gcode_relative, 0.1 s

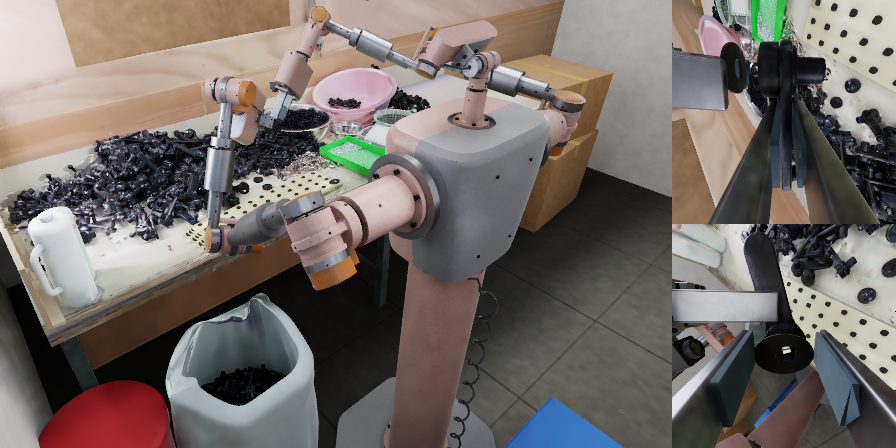R 557 84 262, -9 59 -80, 48 -68 -56, 39. L 562 131 242, 45 -65 -61, -23 57 -79, 6. Camera -487 752 740, 63 -53 -56, -64 -77 0

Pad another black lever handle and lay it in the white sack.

T1 G91 G1 X-0.2 Y1.0 Z0.0 A0.0 B0.0 C0.0 S36.2
T2 G91 G1 X0.0 Y0.0 Z0.0 A0.0 B0.0 C0.0 S0.0
